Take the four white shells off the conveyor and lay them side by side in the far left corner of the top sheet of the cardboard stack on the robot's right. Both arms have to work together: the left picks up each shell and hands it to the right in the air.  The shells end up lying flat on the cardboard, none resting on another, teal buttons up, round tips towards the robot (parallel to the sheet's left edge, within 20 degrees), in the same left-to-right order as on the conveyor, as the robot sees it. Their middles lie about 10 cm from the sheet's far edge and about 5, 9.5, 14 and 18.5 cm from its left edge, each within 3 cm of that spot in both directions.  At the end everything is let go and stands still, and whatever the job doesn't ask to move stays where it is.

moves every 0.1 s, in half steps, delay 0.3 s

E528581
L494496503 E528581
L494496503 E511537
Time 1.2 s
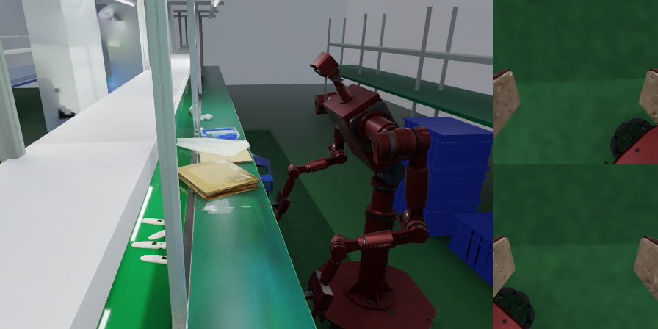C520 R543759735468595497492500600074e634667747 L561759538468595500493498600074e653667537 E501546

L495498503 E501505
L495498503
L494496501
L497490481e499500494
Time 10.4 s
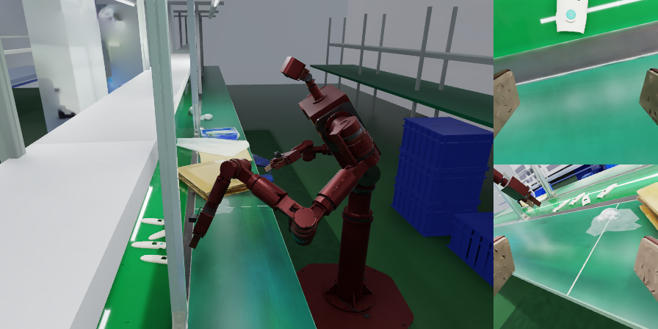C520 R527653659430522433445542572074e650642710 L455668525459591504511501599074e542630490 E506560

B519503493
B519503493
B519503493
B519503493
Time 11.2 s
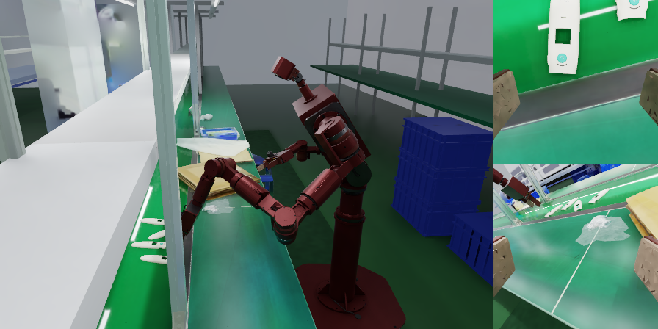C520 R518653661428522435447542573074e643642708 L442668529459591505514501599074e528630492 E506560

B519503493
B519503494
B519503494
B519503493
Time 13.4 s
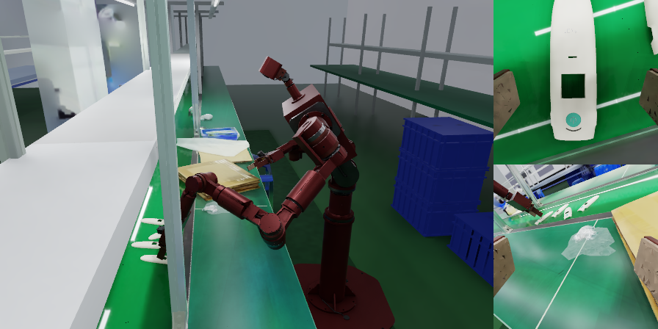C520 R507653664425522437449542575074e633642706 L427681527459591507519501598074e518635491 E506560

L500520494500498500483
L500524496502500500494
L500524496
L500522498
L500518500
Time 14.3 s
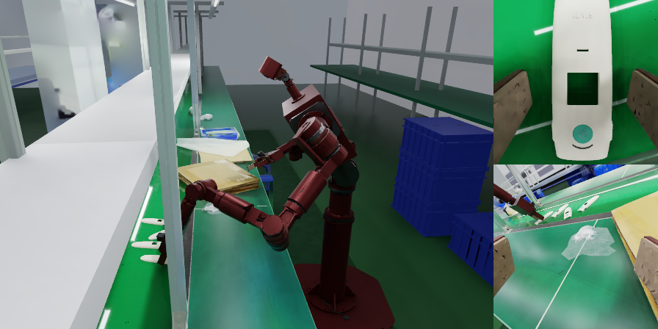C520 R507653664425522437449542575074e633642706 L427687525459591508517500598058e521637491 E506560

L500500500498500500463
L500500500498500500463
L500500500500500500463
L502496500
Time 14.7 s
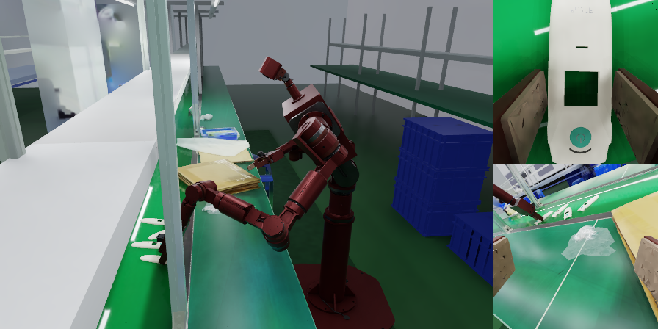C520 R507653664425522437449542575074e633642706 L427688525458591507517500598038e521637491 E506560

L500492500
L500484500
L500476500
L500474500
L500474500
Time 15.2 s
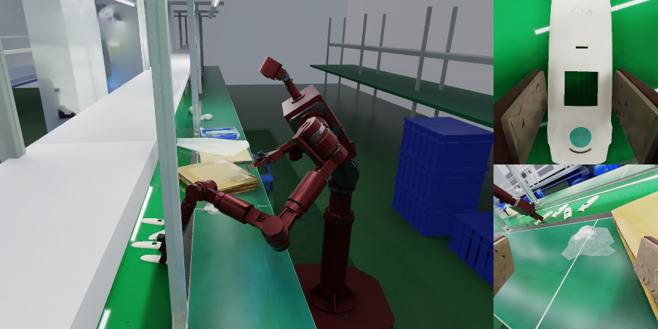C520 R507653664425522437449542575074e633642706 L427688525459591507518500598038e520637491 E506560

L500476500
L498476498
L498484500
L500494500
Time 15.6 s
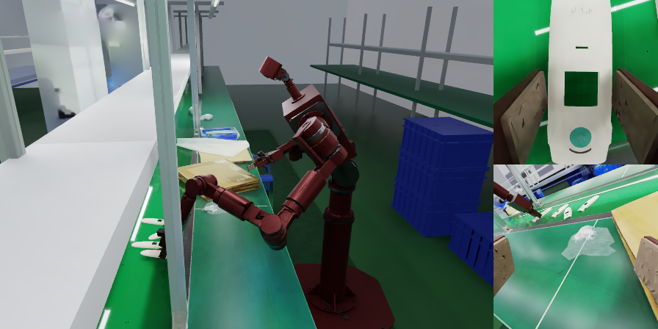C520 R507653664425522437449542575074e633642706 L427683526459591507518500598038e519636491 E506560

hold
hold
hold
L503500542502510498490e490502512
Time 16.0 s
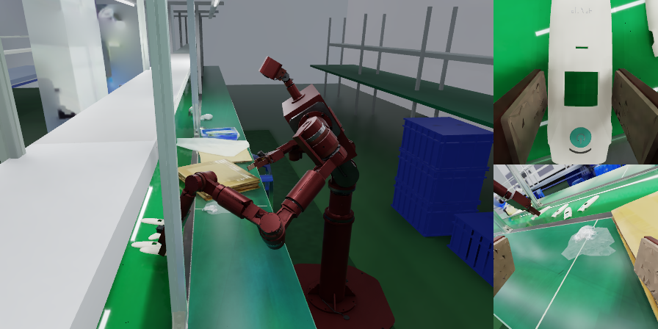C520 R507653664425522437449542575074e633642706 L427680526459591507518500598038e517635492 E506560

L521498652504540496490e463508543
L558490775508576496490e436510581
L615476851508604498490e419504612
L583482712504564500490e450500573
L623474703502572500490e450494585
L712464757500610502490e436484625
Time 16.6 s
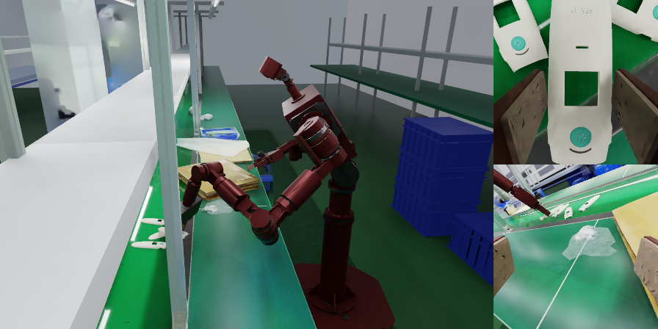C520 R507653663426522437449542575074e632642706 L437679566468591526555496583038e510636502 E506560

L647474663500572502490e460488585
L640480609498562504490e470484577
L676480607494576506490e469478592
L633486568496556504490e479482570
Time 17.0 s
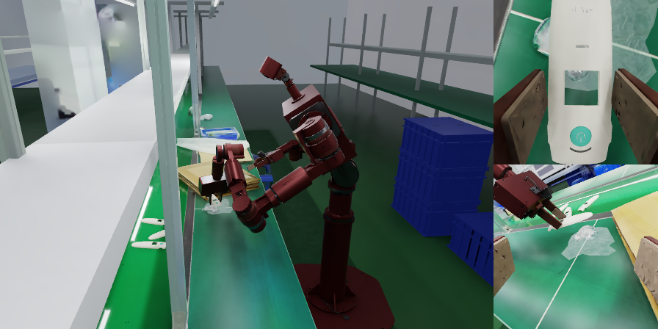C520 R507653664425522437449542575074e633642706 L468673615490591541594495535038e497634523 E506560

L550494523498522502490e492492526
L508500504
hold
hold
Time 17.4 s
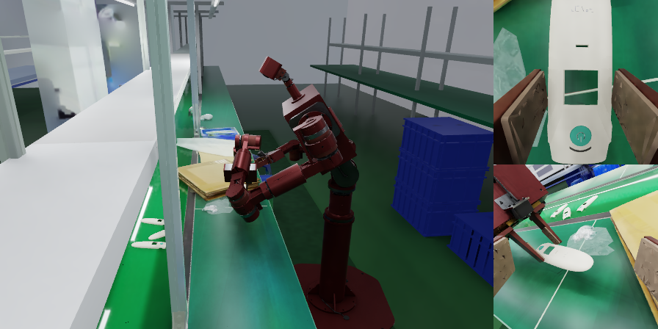C520 R507653664425522438450542575074e633642706 L495670633505592540600498493038e492631538 E506560

hold
R498500494500498500500e496504498
R496500480502490504500e482516498
R495498462506482508500e464532497
R491500446508474508500e446546497
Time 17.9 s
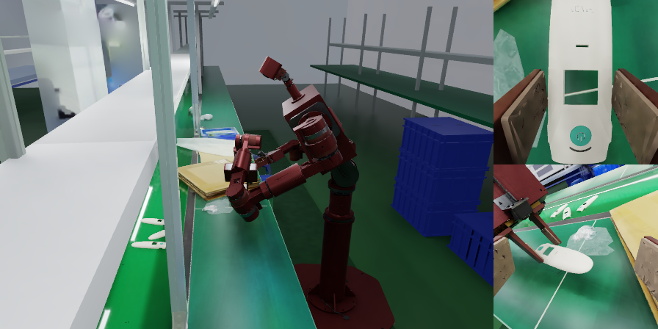C520 R507653664425522438450542575074e632642706 L495670633505592540600498493038e492631538 E506560

R491502438510468510500e428554495
R489502432516462512500e410558493
R489506432520458512500e394560492
R489510438524456512500e382554494
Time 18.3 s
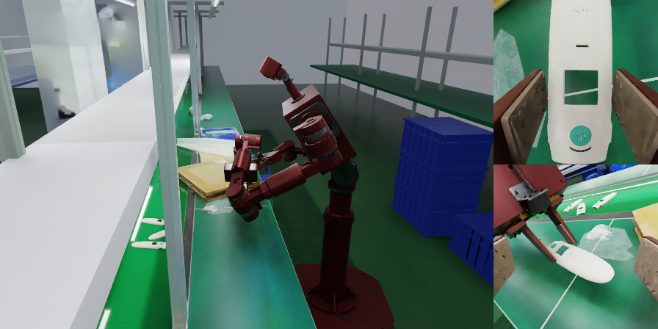C520 R506653655434522428437536568074e623649705 L495670633505592540600498493038e492631538 E506560

R491514448528458510500e374544494
R489514460530458510500e368534494
R484512476534460508500e362522494
R482512492536464507500e362510494
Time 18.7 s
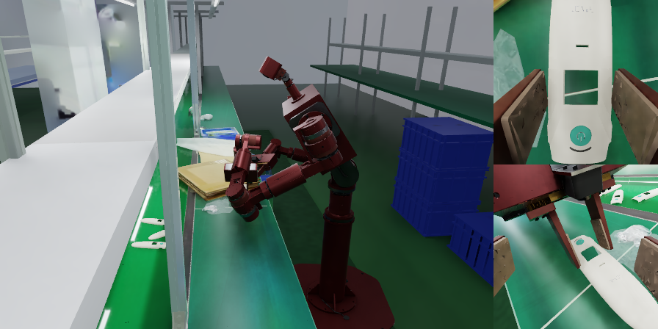C520 R504656641458530415416521549074e601661704 L495670633505592540600498493038e492631538 E506560

R482508504536468507500e372498494
R478504514538472505500e378488494
R478496522536478505500e390480494
R482492526530484502500e412478497
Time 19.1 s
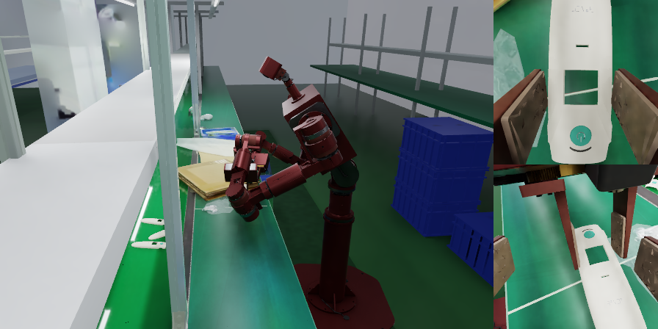C520 R501659637481551416404507526074e573665702 L495670633505592540600498493038e492631538 E506560

R486492524524488500500e430478497
R488492520518492502500e448482497
R492494512512496502500e472488500
R496496504e488494500
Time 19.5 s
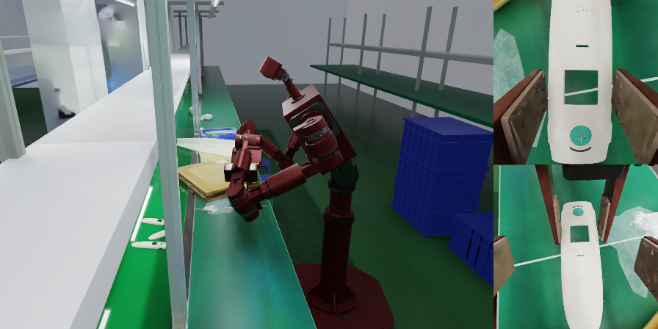C520 R497659642492570429401501512074e551661701 L495670633505592540600498493038e492631538 E506560

hold
hold
hold
hold
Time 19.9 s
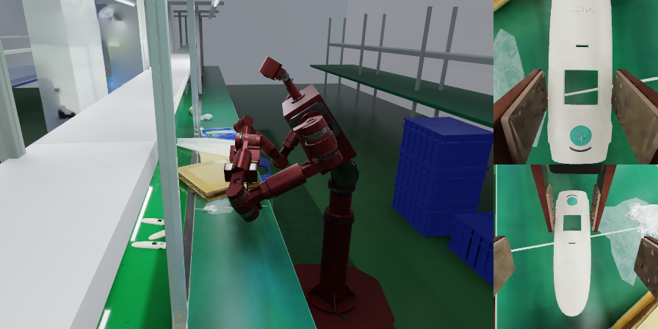C520 R496658644493575434400499509074e545659701 L495670632505592540600498493038e492631538 E506560

R500502500500500500482 L500490500
R500500500500500500482 L500480502
R500500500500500500494 L498476502
Re492506518 L498476502
Re490506522 L498478502502500498490
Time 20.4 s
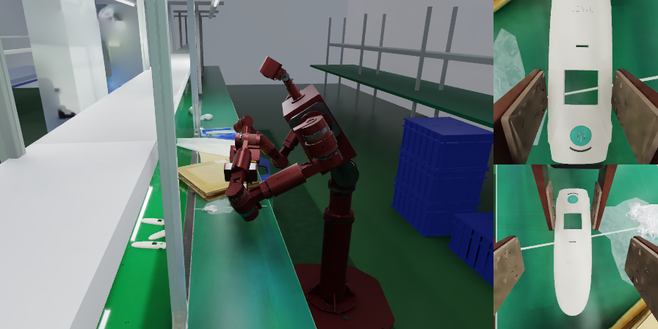C520 R496658644493575434400499509060e545659701 L495669632505592539600498493038e491630538 E506560

L498476502
L500478502
L500476502e498496514
L498476502e498498514
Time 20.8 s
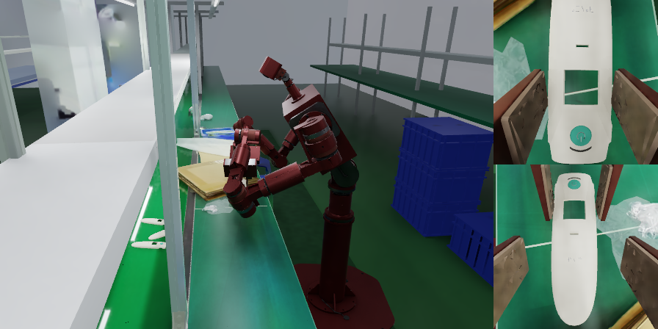C520 R496658644493575434400499509056e544659703 L495663633506591540600497493038e490628540 E506560

L500478500
Re492504518 L500486500
Re492504516
hold
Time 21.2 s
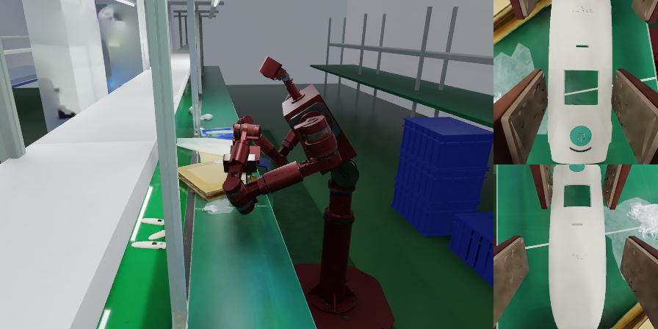C520 R496658644494575434400500509056e544659703 L494658633506591540600497493038e489626542 E506560

R500500500500500498460
R500500500500500498460
R502500500500500500464
R502500500500500500464
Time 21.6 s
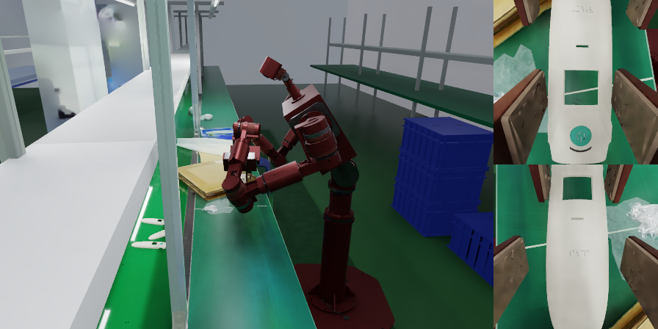C520 R496658644493575434400499509046e543660705 L494657633506591540600497493038e488626542 E506560

R500500500500500500464
R500494500 L500490500500500500521
R500488500 L500480500500500500521
R500486500 L500476500500500500513
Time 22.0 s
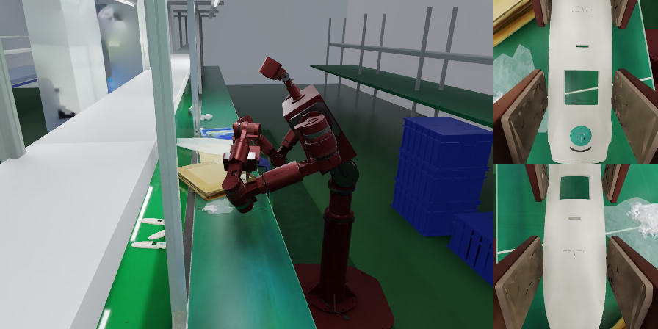C520 R496658644494575434400500509036e542660705 L495657633506591540600497493038e488625542 E506560

R500486500 L500474500
R500486500 L500474500
R500486500 L500474500
R500486500 L502474500
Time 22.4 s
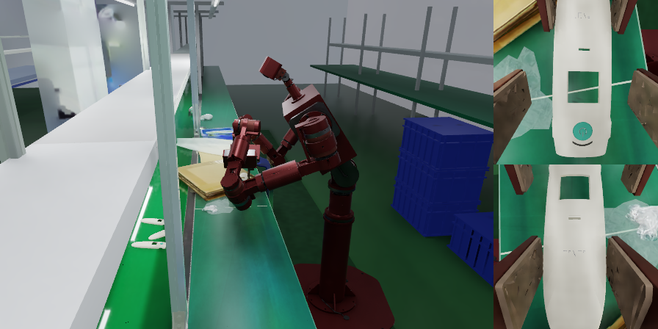C520 R496656644494575434400500509036e541659705 L494653633506591540600497493059e487623543 E506560

R500486500e486496506 L502474500
R500492500e488498508 L500484500e500500510
L500496500e504506506
hold
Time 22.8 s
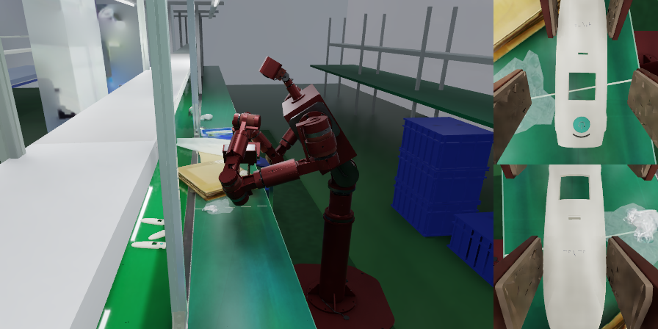C520 R496653644494575434400500509036e539658704 L494647633506591540600497493059e485620544 E506560

hold
hold
R486508506500512498490e508506502
R450530521500544494490e528518510
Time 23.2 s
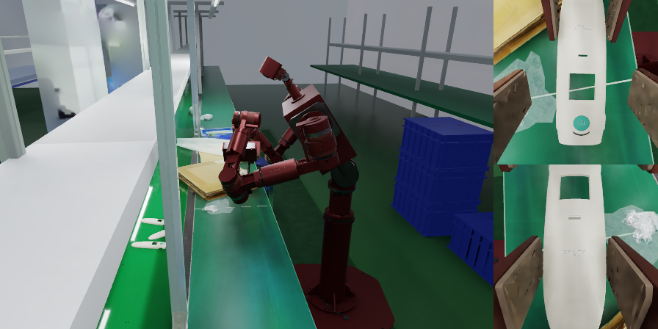C520 R496652644494575434400500509036e538658705 L494646633505591540600497493059e485619546 E506560

R413554549502580492490e552530519
R399566580502598496490e568536523
R406560605502596502490e572534523
R430544605502578504490e564524519
R461524573502548506490e542514513
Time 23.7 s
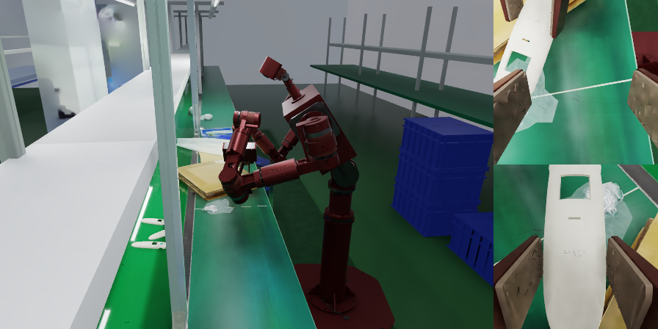C520 R483659651470576442414504550036e545661707 L494646633505591540600497493059e485619545 E506560

R486510530500518504490e518506506
R498502504
hold
hold
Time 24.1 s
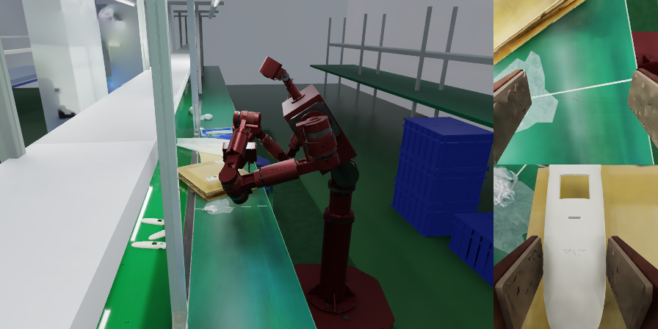C520 R470667669444575464446501584036e556666710 L494646633505591540600497493059e485619545 E506560

hold
L472506496500488498500e500504488
L398526480502452492500e507514460
L311556441504410488500e513524424
L246588372502380490500e526530396
L223610292496366496500e536530383
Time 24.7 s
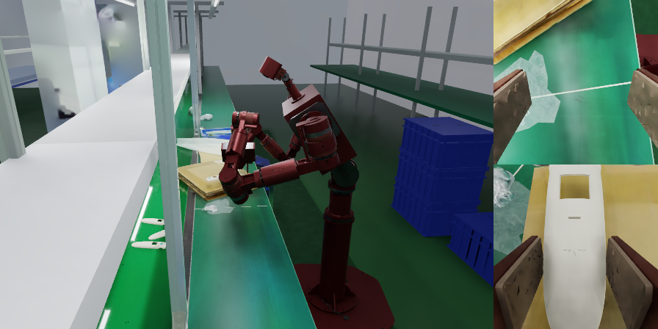C520 R470667669444574464447501585036e556666711 L489647633503591541600495502059e486620543 E506560

L346566362496426498500e523514434
L368568322494428502500e529512432
L339588235490400508500e542514411
L407558316490440506500e529508443
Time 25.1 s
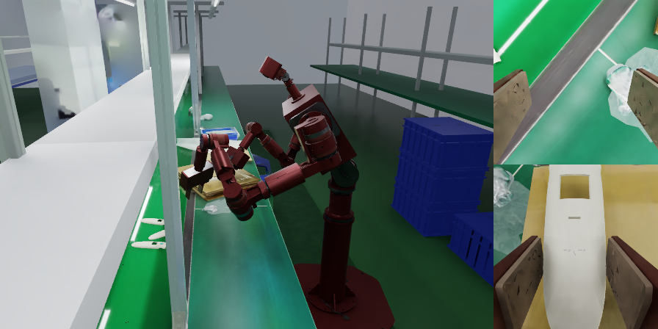C520 R470667669444574464447501585036e556666711 L440665604476591533566491574059e491626523 E506560

L448538355492458504500e523504458
L455534363492460506500e521504462
L481516430496482502500e512502480
L496502488
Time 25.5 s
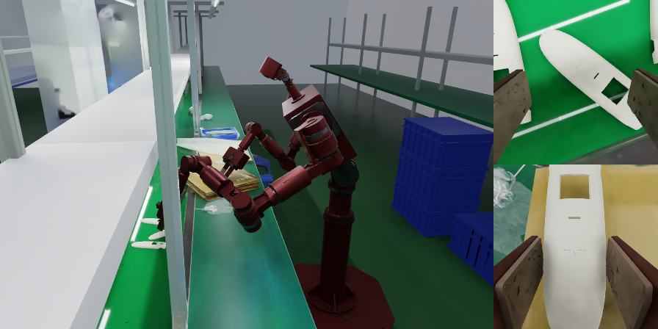C520 R470667668444574464447501585036e556666710 L417678563461591510520498598059e498628510 E506560

hold
hold
hold
R504508496502500498490 L500510502
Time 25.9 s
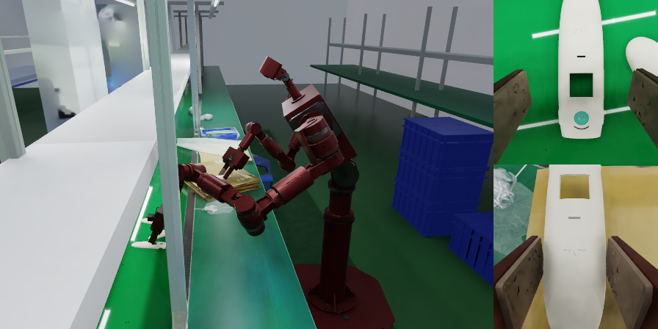C520 R470667668444574463446501584036e556666710 L413681549459591502507501600059e500628506 E506560

R506516492 L500520502
R506520492 L500524502498500502500
R506520494500502498490 L500524502
R504516496e500506518 L500522502
R502514498e495506524 L500520502
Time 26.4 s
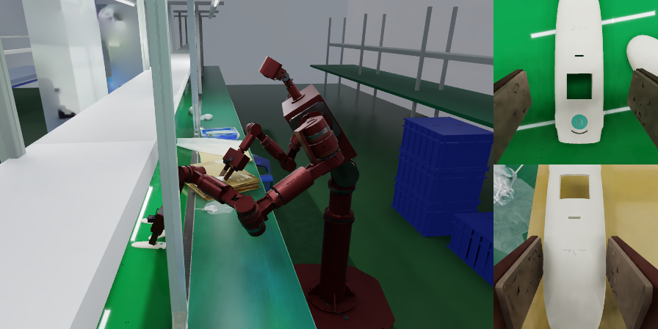C520 R471669667444575464446501584036e557667710 L413683549458591503507500600059e500629506 E506560

R500510500 L500514502
R500508500 L500510500
R502504500502500500514 L500504500500500500460
R500502500502500500509 L500500502500500500460
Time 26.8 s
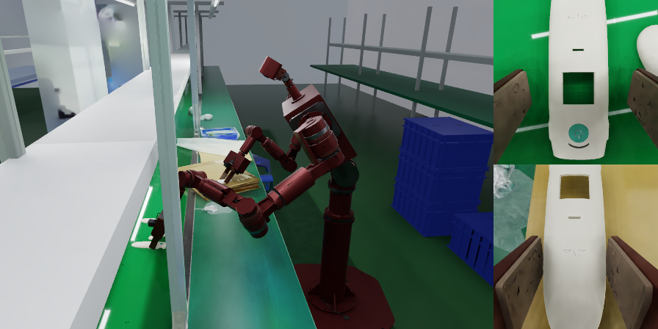C520 R471672666445575465447501585036e558668713 L413687550458591502507501600059e501630507 E506560

R500500500 L500500500500500500463
L500500500500500500463
L500500500500500500463
hold
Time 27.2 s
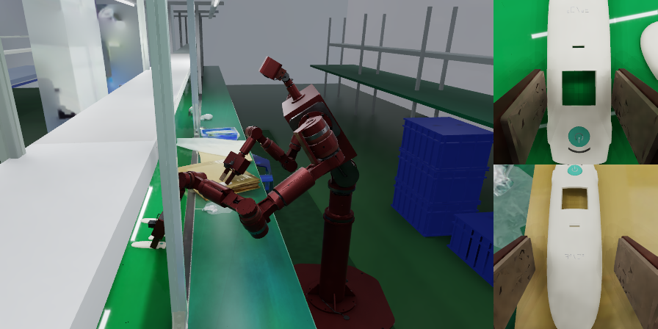C520 R471673666445576465447501585047e558668713 L413688550458591502507501600038e501631507 E506560

hold
R500496502 L500496500
R500492502 L500492500
R500482500 L500486502
R500476500 L500482502
R500474500 L498478500
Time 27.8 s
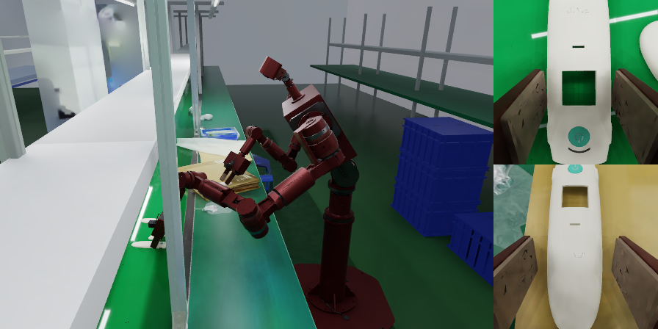C520 R472673666445576465447501585045e558668713 L413688550458591502507501600038e501631507 E506560

R500474500e476494501 L498478500
R498474500498500500511e474494501 L500478502
R498474500500500500511 L500480502
R500474500 L500478500
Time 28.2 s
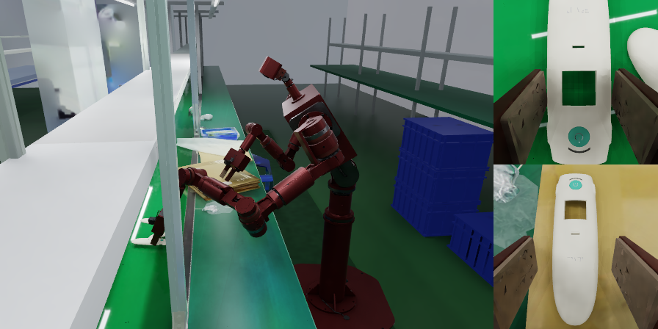C520 R472668666445576465447501585045e555666712 L413684550458591502508501600038e501629507 E506560

R500474498 L500478500
R500486500 L498488500
hold
hold
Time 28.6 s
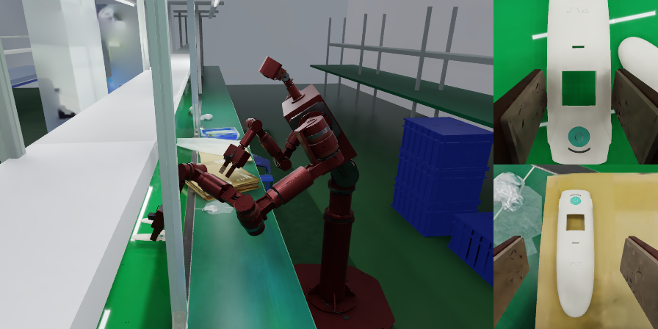C520 R472663666445576465447501585056e550665711 L413680550458591502508501600038e500628507 E506560

hold
L507496530500510500490e496498506
L532490607502538500490e486496522
L574480694502570500490e475494539
L628472753502596500490e467490559
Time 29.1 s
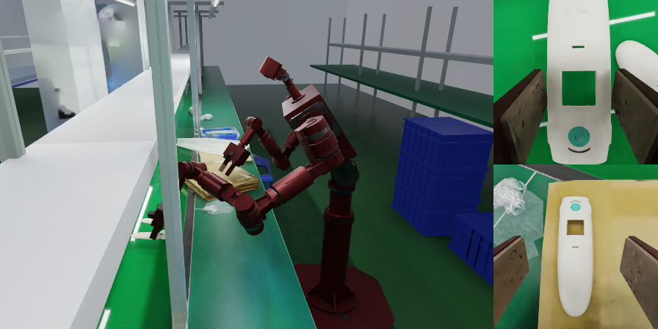C520 R471661666445576465447501585056e549664710 L413679551458591503509501600038e499627507 E506560

L684470766500614500490e462486571
L731474737498620502490e464482575
L756480688498618502490e468480575
L743488621496604500490e477482566
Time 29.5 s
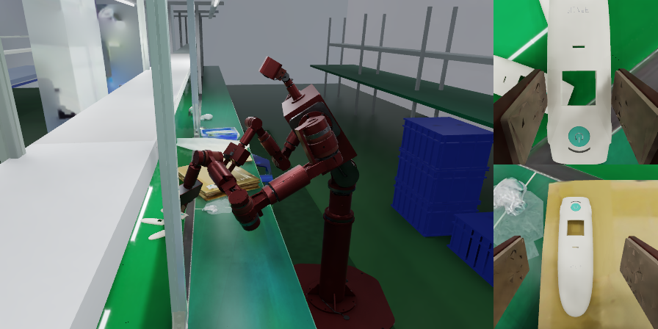C520 R471661666445576465447501585056e549664710 L434674594467591526562500578038e494625516 E506560

L695494564496580500490e483486552
L623498530498550500490e491490532
L544500509500518500490e496496512
L508500502
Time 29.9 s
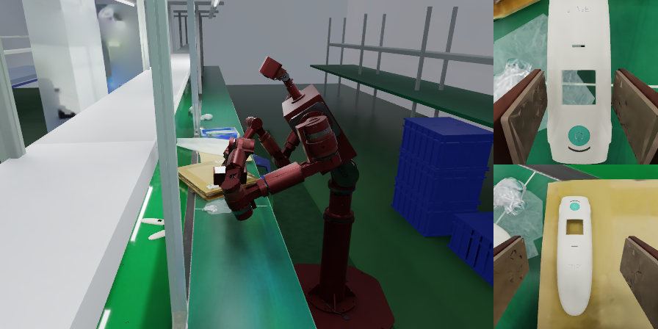C520 R471661666445576465447501585056e549664710 L485671629496591541600501507038e488622530 E506560

hold
hold
hold
R504502494500494500500e500500500
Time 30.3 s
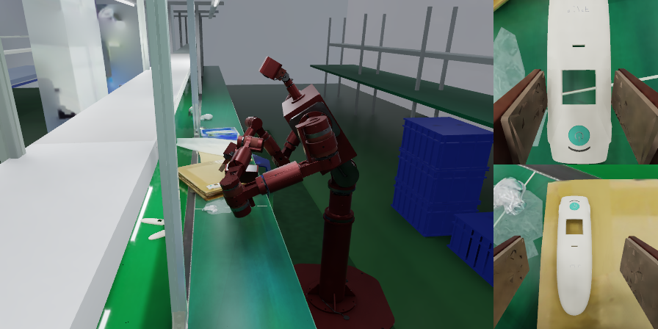C520 R471661666445576465447501585056e549664710 L495671632502591540600501492038e487621533 E506560

R517504474502478498500e494498498
R533508455504458494500e488494492
R547506441502444494500e484490488
R559500433500434496500e482490488
R567492435498430500500e482488488
R567484445494432502500e482488488
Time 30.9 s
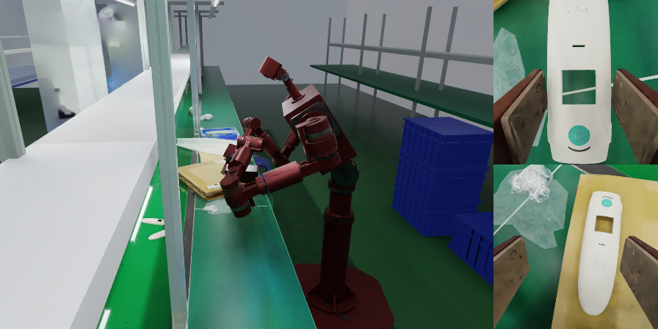C520 R477663660456578456429500571056e547663709 L495671632502591540600501492038e487621533 E506560

R561482455492440504500e484490488
R549482469492454504500e488492492
R530488483496470502500e490494494
R510496494498488502500e496496496
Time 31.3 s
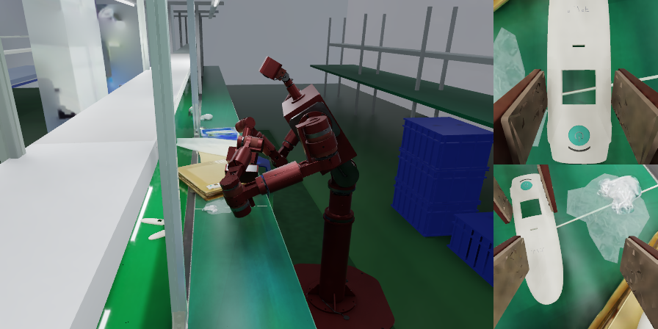C520 R491661647483577438404501527056e544661707 L495671632502591540600501492038e487621533 E506560

hold
hold
hold
hold
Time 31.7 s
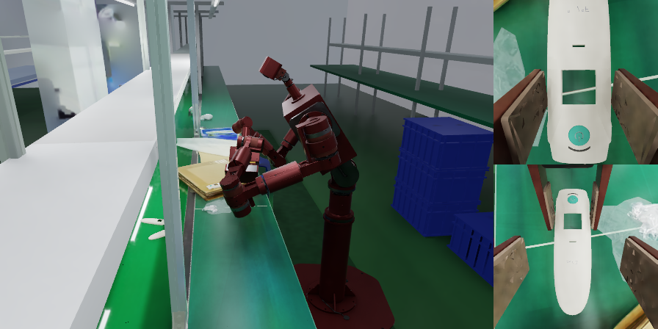C520 R496659643494575434400500508056e542660706 L495670632502591540600501492038e487621533 E506560

L498488500
L498476502
L500484502
L500484504
L500476504500502502490
L500484502e502504510
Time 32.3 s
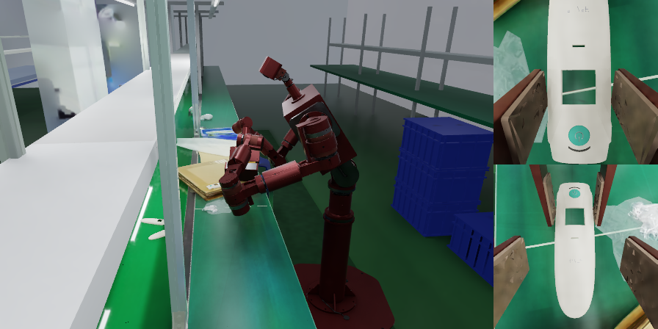C520 R496659643494575434400500508056e543660706 L495668632502591540600501492038e486619534 E506560

L500484502e502508510
L502478504
Re492502510 L500484504
Re492502512 L500484500
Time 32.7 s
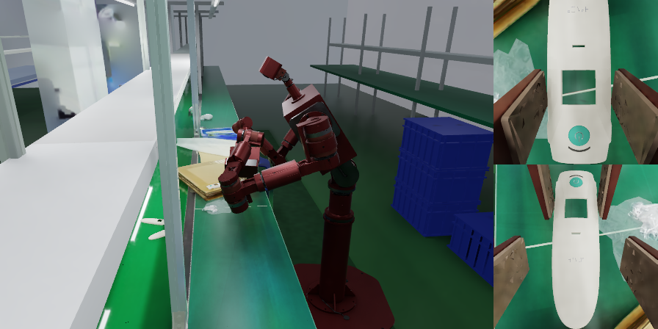C520 R496659643494575434400500508056e543660706 L495664633501591540600503491038e485618535 E506560

L500478500
L500482500
L500494500e502508506
Le504512506
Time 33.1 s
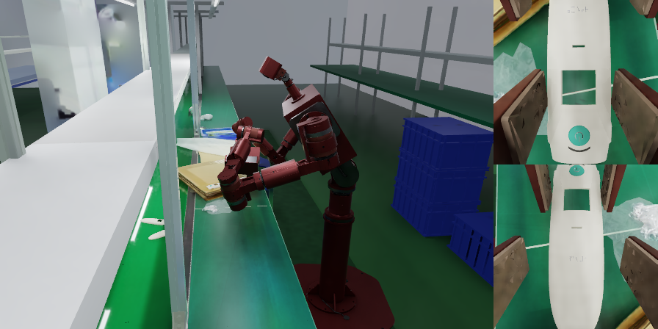C520 R496659643494574433400500508056e542660707 L495660633501591540600502491038e485617537 E506560

R500500500500500500460
R500500498500500500460
R500500500500500500464
R500500500500500500464
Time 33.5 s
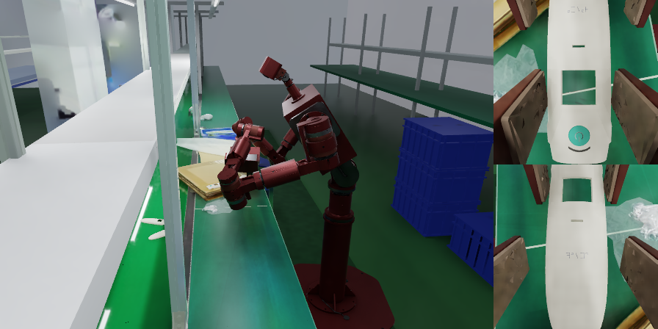C520 R496659643494574434400500508046e542661707 L495658633501592540600502491038e485617538 E506560

R500500500500500500464
R500494500 L500490500500500500521
R500488500 L500478500500500500521
R500486500 L500474500500500500513
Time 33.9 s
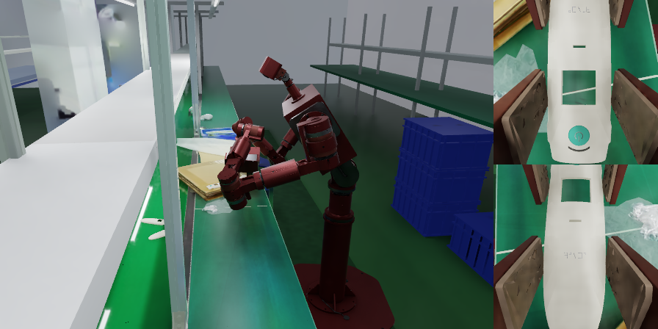C520 R496659643494574434400500508036e542660707 L495658633501592540600502491038e485617538 E506560

R500486500 L500474500
R500486500 L500476500
R500486500 L500474500e498496512
R500486500 L500474500e498496512
